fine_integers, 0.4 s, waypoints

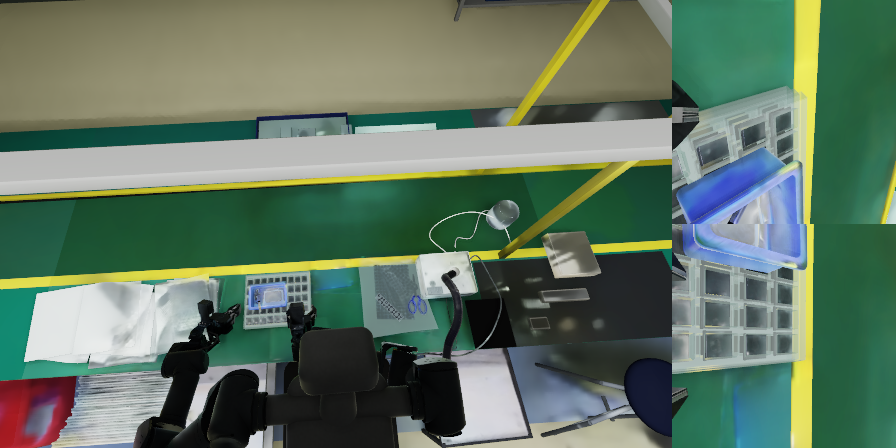R 297 123 63, 72 0 -70, 1 -100 1, 74. L 318 385 43, 64 -44 -63, -30 -90 32, 0. Camera 76 -2 1376, 40 -2 -91, -6 -100 0
29682,12261,6272,28903,271,12251,7386,31813,38453,4301,25032,-2204,10409,0

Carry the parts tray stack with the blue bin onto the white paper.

27799,10023,10583,28989,246,12195,7505,31003,40570,8890,25131,-2246,10463,0
